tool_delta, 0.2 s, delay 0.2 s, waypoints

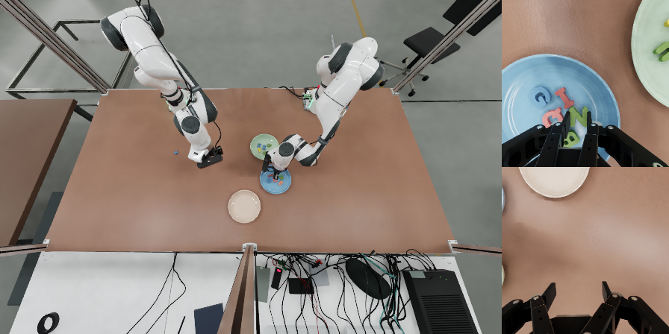R -231 867 352, 0 100 -1, -92 -1 -39, 74. L 151 1029 321, -1 100 0, 25 0 97, 28. Camera 1051, -1 94 33, 100 1 0

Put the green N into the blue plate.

R502499501501500501500 L499502497500499500472
